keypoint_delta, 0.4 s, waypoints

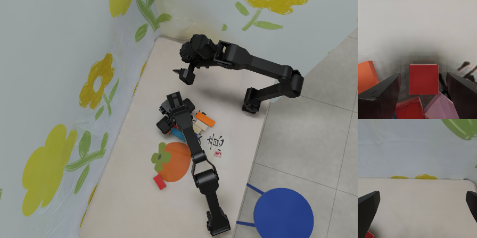R -7 1022 458, -74 63 23, 30 1 95, 86. L -38 1286 296, -22 94 25, 75 0 66, 46. Camera 1316, -1 98 21, 100 1 0

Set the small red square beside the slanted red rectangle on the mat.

R500500500500500500500500500 L500513500497500496504501501
